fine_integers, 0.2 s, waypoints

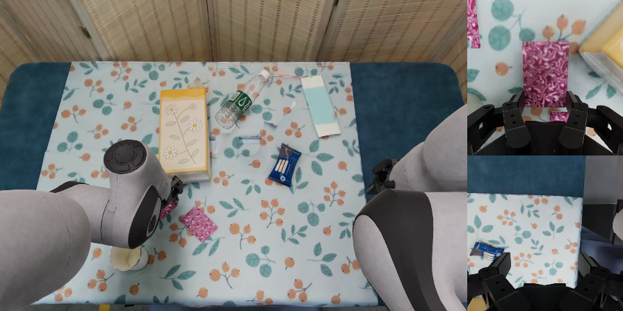R 330 -253 302, -2 0 -100, -100 1 2, 85. L 416 172 47, -1 0 -100, 73 -69 -1, 53. Camera 201 -12 870, 40 1 -92, -1 -100 -1
33007,-25282,30239,21982,-22260,-139,8496,41637,17194,4682,-28801,-12377,120,5256

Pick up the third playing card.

33008,-25282,30240,21982,-22260,-138,8499,41338,17244,5596,-28859,-12322,-124,3542
